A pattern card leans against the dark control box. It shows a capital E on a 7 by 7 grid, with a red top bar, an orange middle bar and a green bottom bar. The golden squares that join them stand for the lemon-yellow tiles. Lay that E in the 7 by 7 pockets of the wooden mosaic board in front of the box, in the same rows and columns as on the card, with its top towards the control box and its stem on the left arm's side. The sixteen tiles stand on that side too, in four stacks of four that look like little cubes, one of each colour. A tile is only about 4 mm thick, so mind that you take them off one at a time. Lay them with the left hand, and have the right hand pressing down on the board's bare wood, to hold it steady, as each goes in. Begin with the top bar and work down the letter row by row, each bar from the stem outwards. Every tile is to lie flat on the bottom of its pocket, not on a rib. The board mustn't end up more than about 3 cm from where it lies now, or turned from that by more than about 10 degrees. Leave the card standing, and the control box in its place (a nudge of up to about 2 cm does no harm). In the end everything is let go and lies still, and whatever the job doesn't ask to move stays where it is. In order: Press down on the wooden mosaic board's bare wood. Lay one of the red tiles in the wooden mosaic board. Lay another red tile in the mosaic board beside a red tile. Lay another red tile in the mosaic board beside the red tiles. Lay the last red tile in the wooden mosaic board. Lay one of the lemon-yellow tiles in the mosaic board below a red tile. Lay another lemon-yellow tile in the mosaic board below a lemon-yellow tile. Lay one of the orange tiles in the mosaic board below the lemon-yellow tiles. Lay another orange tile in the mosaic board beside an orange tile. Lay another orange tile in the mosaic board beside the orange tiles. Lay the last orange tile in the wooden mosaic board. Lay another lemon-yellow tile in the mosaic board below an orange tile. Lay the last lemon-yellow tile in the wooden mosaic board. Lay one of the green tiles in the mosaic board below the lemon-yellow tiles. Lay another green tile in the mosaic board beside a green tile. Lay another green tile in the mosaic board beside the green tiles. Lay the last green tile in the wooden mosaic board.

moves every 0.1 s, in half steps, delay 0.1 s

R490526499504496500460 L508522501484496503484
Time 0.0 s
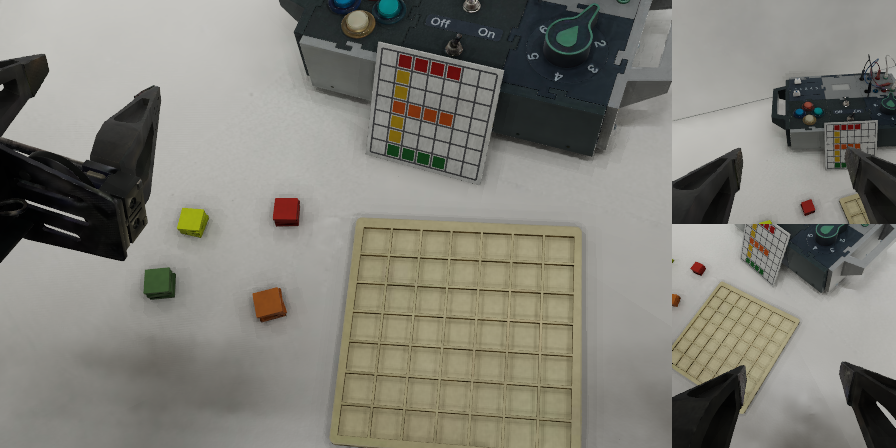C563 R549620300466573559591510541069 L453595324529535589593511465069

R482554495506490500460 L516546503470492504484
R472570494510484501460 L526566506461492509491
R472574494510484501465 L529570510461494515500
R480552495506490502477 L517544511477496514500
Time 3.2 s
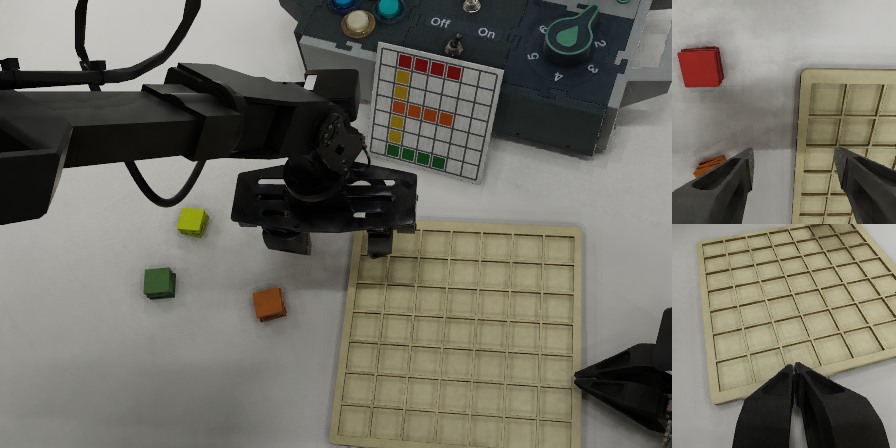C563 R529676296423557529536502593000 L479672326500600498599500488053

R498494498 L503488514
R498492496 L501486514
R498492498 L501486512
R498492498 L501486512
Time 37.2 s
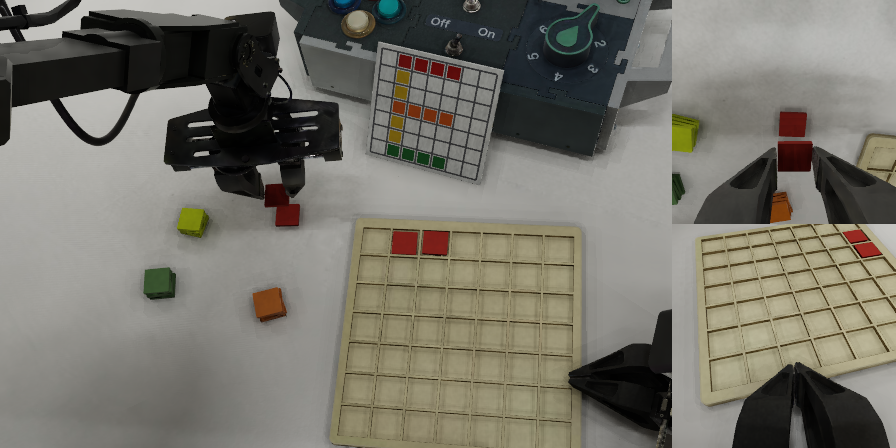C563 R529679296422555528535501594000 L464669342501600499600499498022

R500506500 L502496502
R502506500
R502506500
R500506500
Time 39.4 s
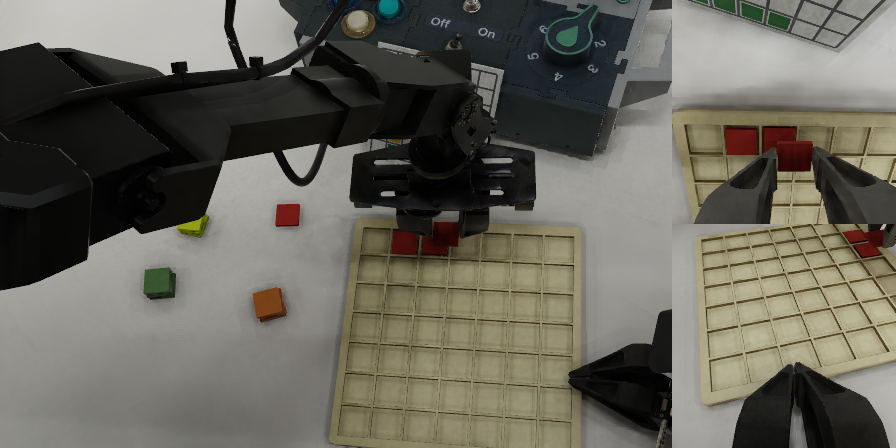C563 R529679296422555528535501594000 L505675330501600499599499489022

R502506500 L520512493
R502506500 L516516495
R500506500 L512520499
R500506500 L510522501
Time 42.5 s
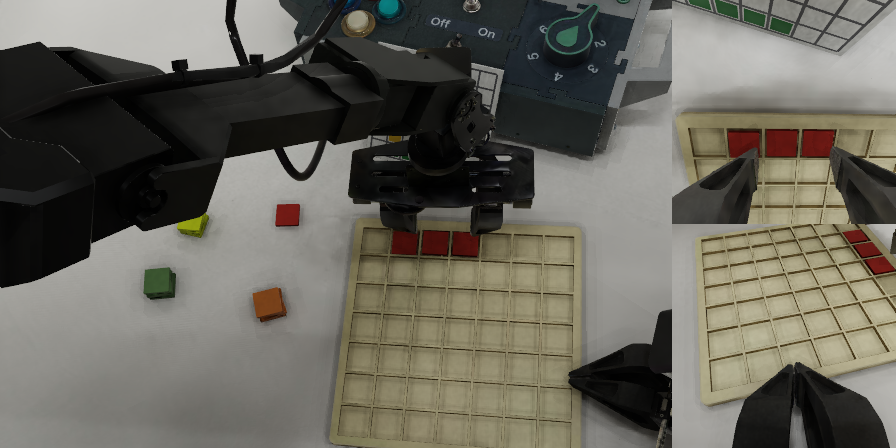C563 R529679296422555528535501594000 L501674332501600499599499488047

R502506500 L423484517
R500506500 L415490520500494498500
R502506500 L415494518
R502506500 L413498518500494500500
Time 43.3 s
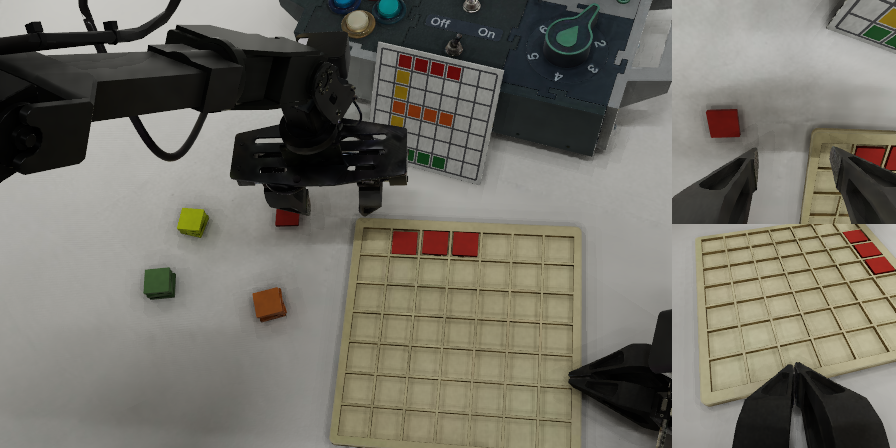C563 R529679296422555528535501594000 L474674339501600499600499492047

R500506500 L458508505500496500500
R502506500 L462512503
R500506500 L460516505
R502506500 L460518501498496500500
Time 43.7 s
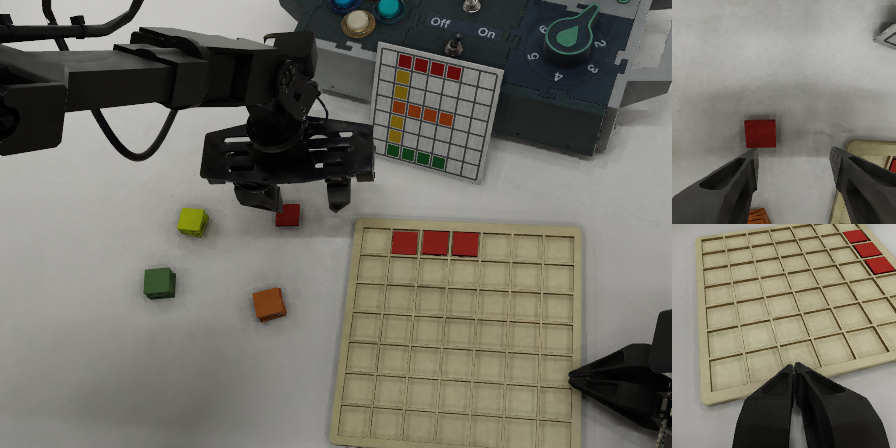C563 R529679296422555528535501594000 L469675341501600500600499493047

R502506500 L466518496
R502506500 L472518494
R500506500 L480520495
R500506500 L486522495
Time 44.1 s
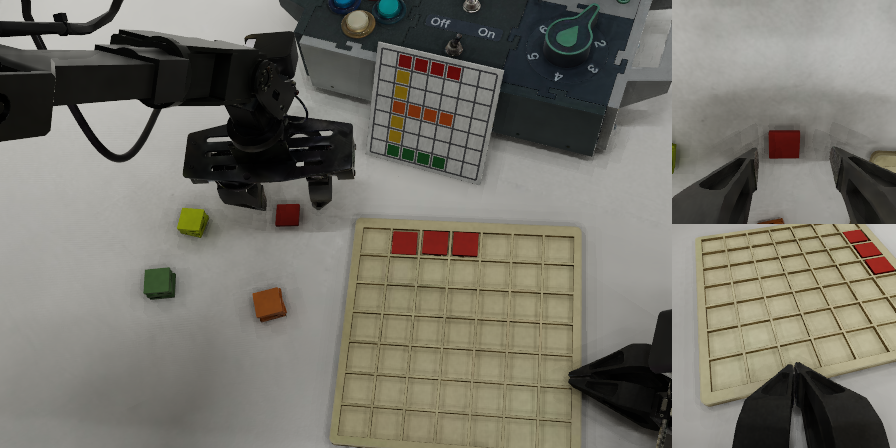C563 R529679296422555528535501594000 L465677342501600500600499494047

R500506500 L490522497
R502506500 L492522499
R502506500 L492516501
R502506500 L494508500
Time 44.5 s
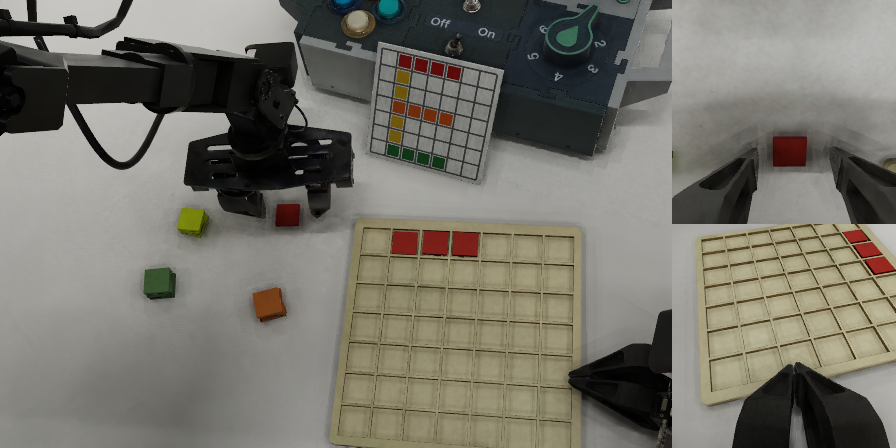C563 R529679296422555528535501594000 L465680341500600499600500494047

R500506500 L494504502
R500506500 L494502502
R502506500 L494502502
R502506500 L494502502
R500506500 L494502502
R500506500 L496502502
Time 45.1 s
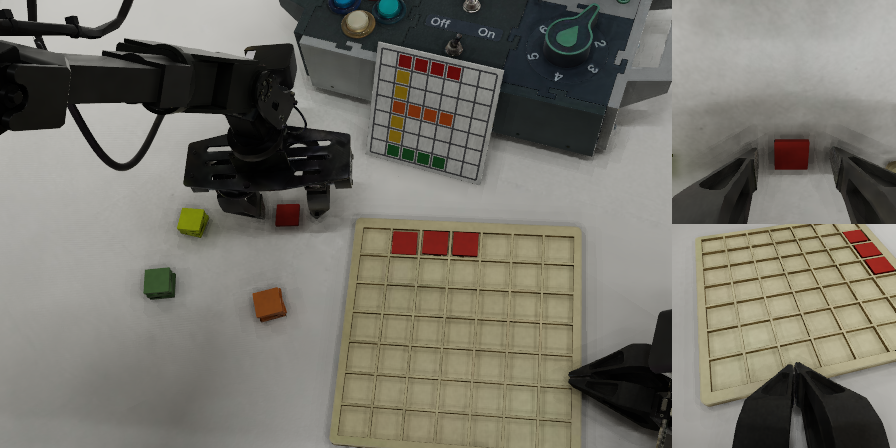C563 R529679296422555528535501594000 L464680342500600499600499494047

R502506500
R502506500
R502506500
R502506500
R500506500 L498500500500498500467
R502506500 L498500500500498500467
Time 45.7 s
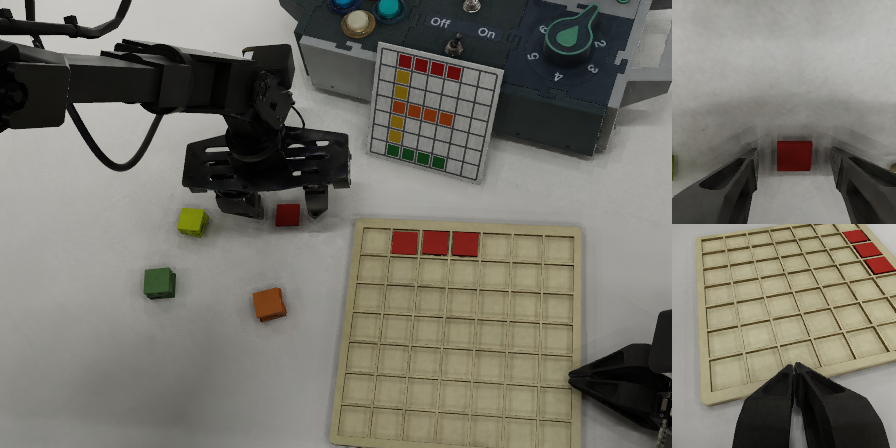C563 R529679296422555528535501594000 L464681342501600499600499494036

R502506500 L500500500500500500479
R502506500 L500498500500500500493
R500506500 L500500498500500500493
R502506500 L502498500500500500493
R502506500 L502490500
R502506500 L500482498
R500506500 L518458495
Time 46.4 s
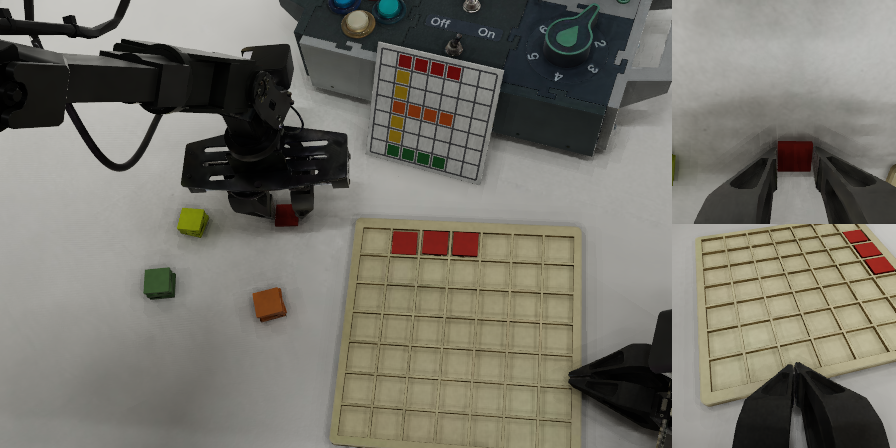C563 R529679296422555528535501594000 L464680341500600498600500495022

R500506500 L538434493
R500506500 L534448496
R502506500 L524470498
R502506500 L510488501
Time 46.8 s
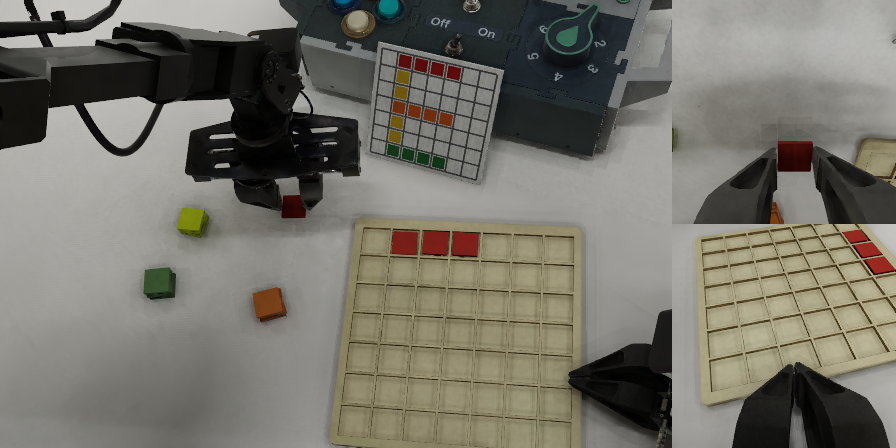C563 R529679296422555528535501594000 L468673340500600498600500494022

R502506500 L506490502
R500506500 L506490504
R500506500 L506492502
R502506500 L504496502
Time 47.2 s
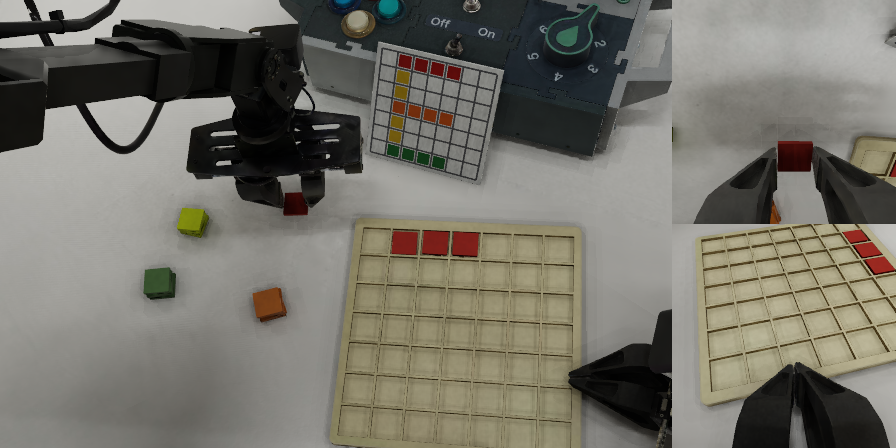C563 R529679296422555528535501594000 L468672341501600499600499495022

R502506500
R502506500
R500506500
R500506500
R502506500 L528496492
R502506500 L557492484500504500490
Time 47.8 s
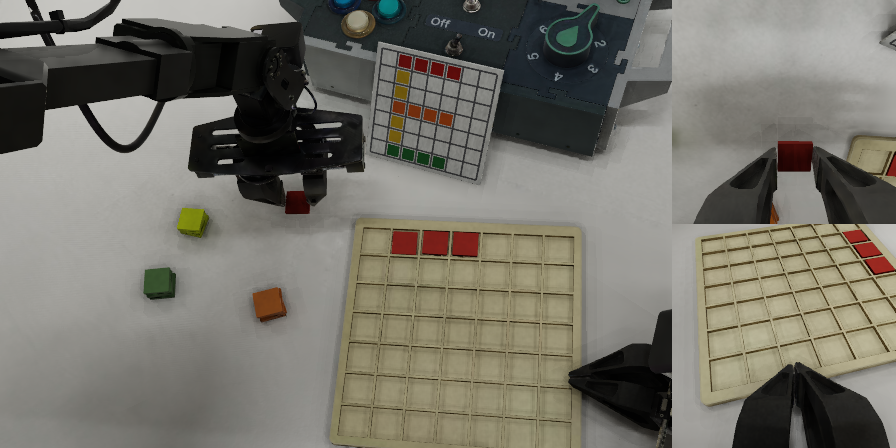C563 R529679296422555528535501594000 L469672340501600499600499496022

R500506500 L579494479500506500490
R502506500 L585498476500508500490
R502506500 L575504479
R502506500 L571512477
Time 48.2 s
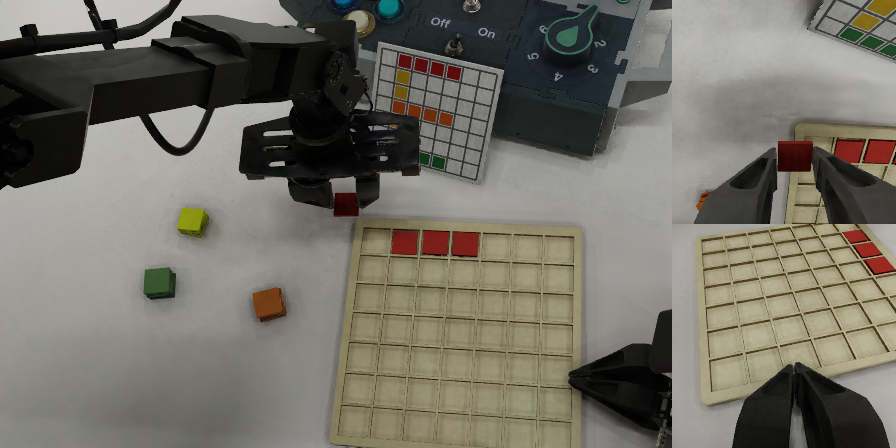C563 R529679296422555528535501594000 L484670337502600500600498492022

R502506500 L573516477498504502490
R500506500 L576518475
R500506500 L551514482
R502506500 L549516483498504502490
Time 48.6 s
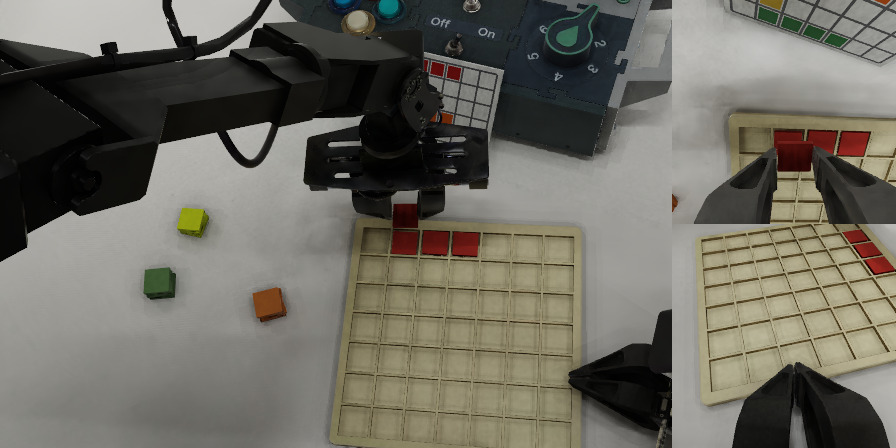C563 R529679296422555528535501594000 L497671333502600500600498490022

R500506500 L555520484
R502506500 L561522480498504502490
R502506500 L547518481498506502490
R502506500 L535518486
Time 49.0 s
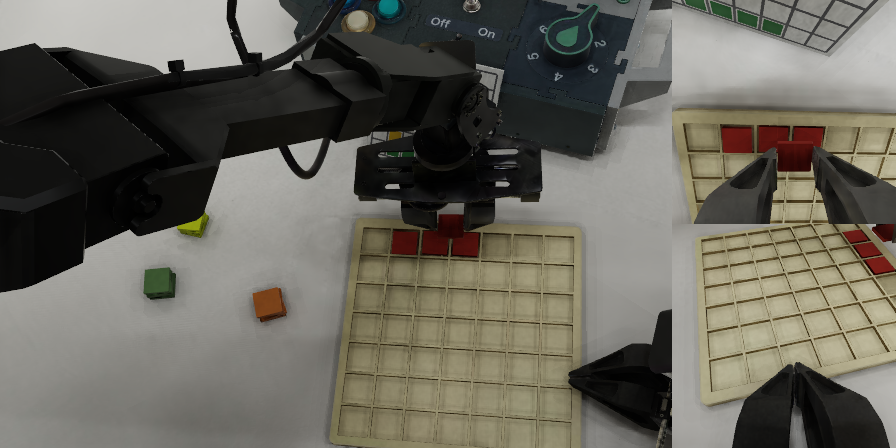C563 R529679296422555528535501594000 L507673330502600500599498489022

R500506500 L530520492
R500506500 L529520490498502502490
R502506500 L525518490
R502506500 L519516491
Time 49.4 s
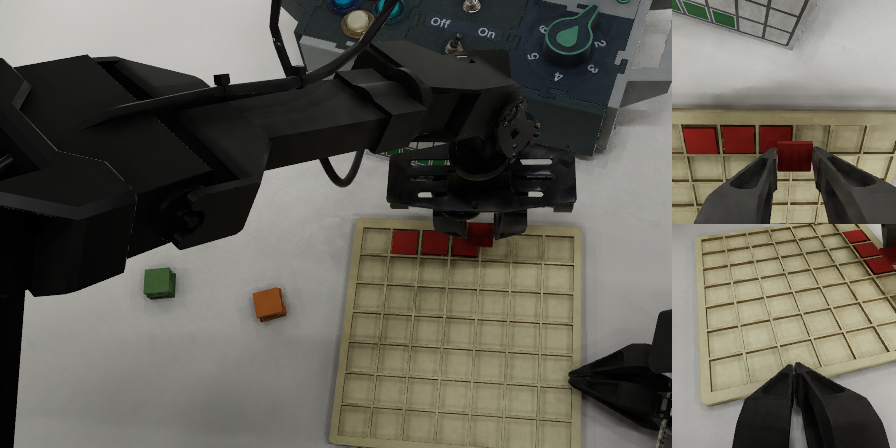C563 R529679296422555528535501594000 L512674329502600499599498488022

R500506500 L516516493500502502490
R500506500 L508520495
R502506500 L506522500
R502506500 L502524502
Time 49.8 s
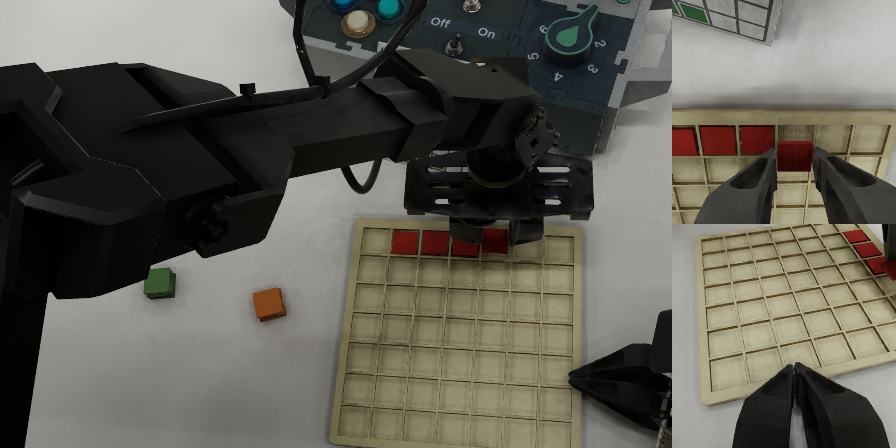C563 R529679296422555528535501594000 L515676329501600499599498487022

R502506500 L502522502
R500506500 L500516500
R502506500 L498512500
R500506500 L498510500
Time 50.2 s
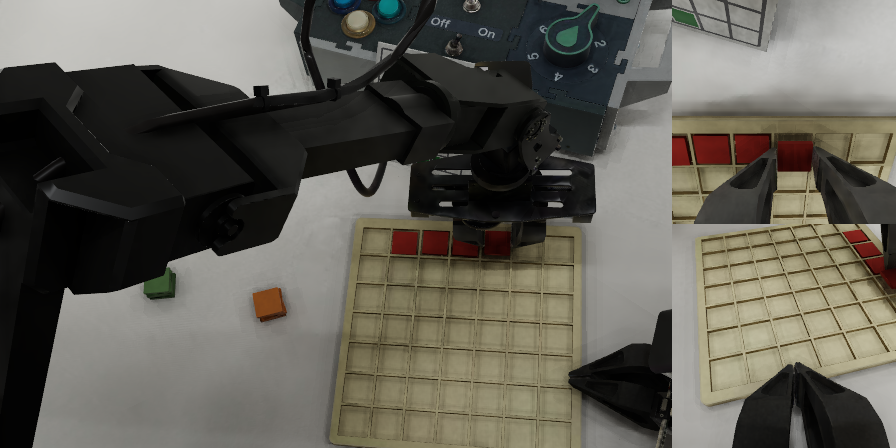C563 R529679296422555528535501594000 L515677329501600499599499487022

R500506500 L498510500
R502506500 L498508498
R500506500 L496510498
R500506500 L498506498
R502506500 L498506498
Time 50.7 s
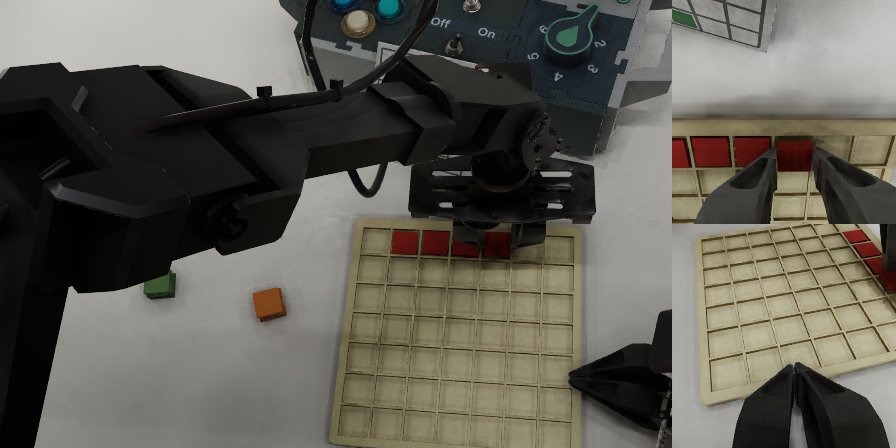C563 R529679296422555528535501594000 L515678329501600499599499487022

R502506500
R500506500
R502506500
R502506500
R502506500 L500500498498500500514
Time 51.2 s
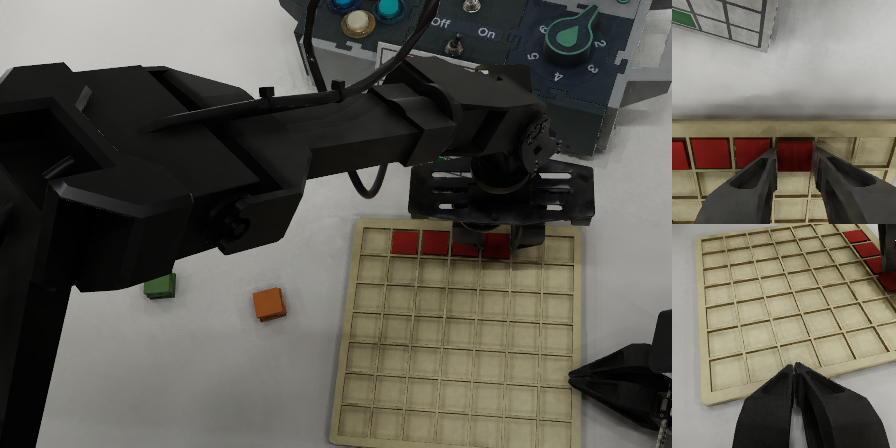C563 R529679296422555528535501594000 L515679329501600499599499487022

R502506500 L498500500498500500506
R500506500
R500506500
R502506500
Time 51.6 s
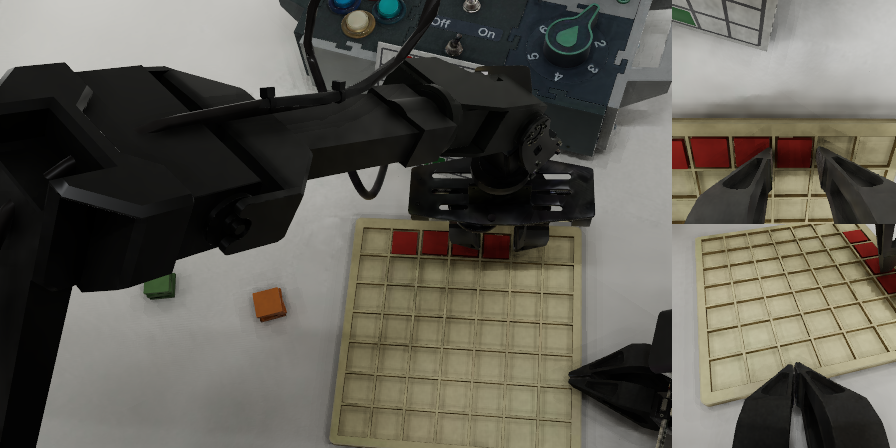C563 R529679296422555528535501594000 L515679329501600499599499487028

R502506500
R502506500
R502506500 L500490502
R502506500 L498480502
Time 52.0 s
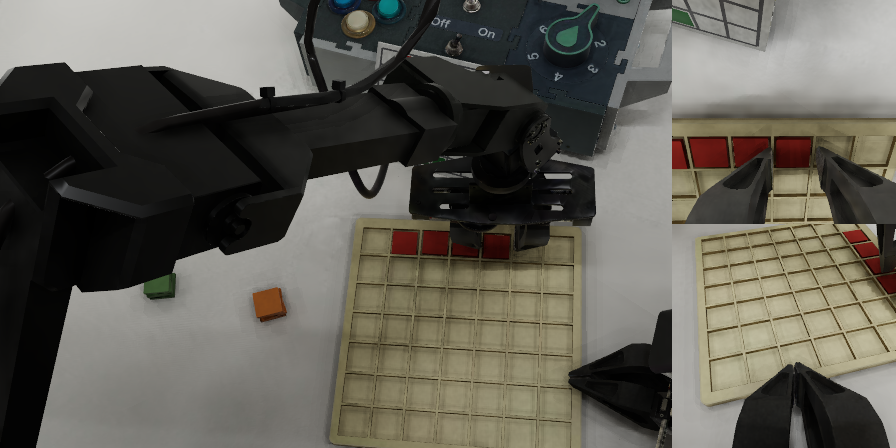C563 R529679296422555528535501594000 L515679329501600499599499487028

R502506500 L472474506502500500524
R502506500 L449468512502500498524
R502506500 L425472513502500498514
R502506500 L411478514
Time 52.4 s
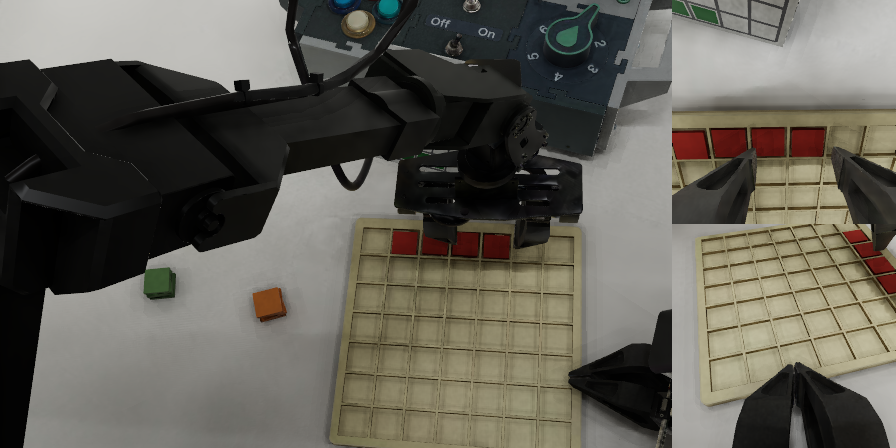C563 R529679296422555528535501594000 L509675330501600499599499485051

R502506500 L424484509
R502506500 L426486507
R502506500 L422490505
R502506500 L418488508
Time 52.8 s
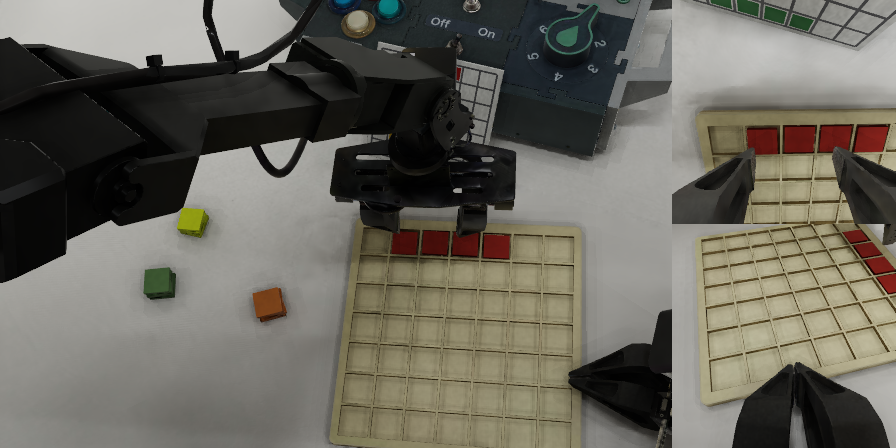C563 R529679296422555528535501594000 L496673332501600499599499485051

R500506500 L412492508500500500500
R500506500 L410492508
R502506500 L408494506
R502506500 L438496502
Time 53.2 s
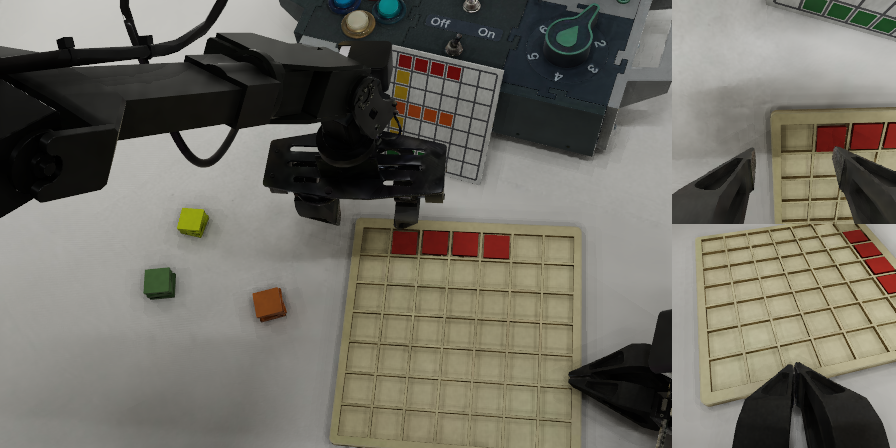C563 R529679296422555528535501594000 L482672334501600499599499484051

R502506500 L438498500
R502506500 L430500499
R502506500 L412500504
R500506500 L434500503
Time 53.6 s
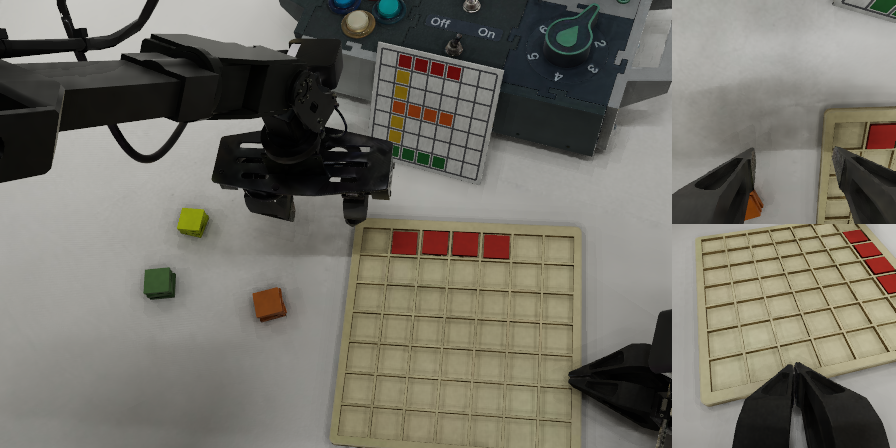C563 R529679296422555528535501594000 L470672336501600499599499484051

R500506500 L436502500
R502506500 L432502499
R502506500 L418504500
R500506500 L412506502
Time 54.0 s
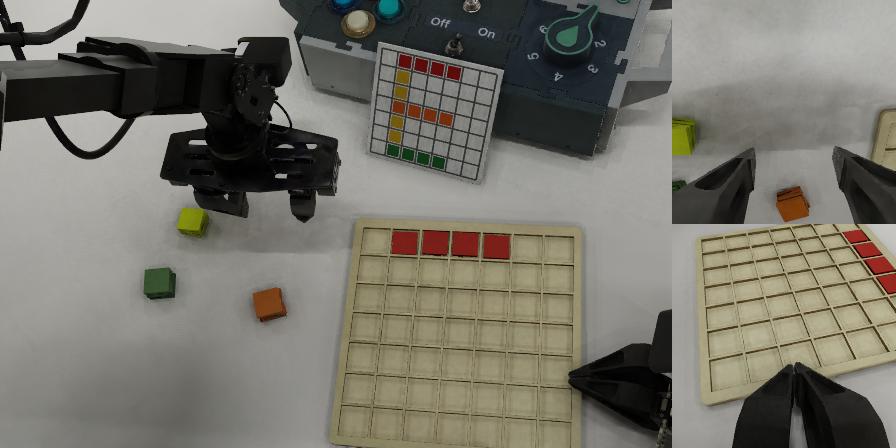C563 R529679296422555528535501594000 L459672338501600500599499484051

R500506500 L418506502500498500500
R502506500 L428506499
R502506500 L440508496
R500506500 L454508495
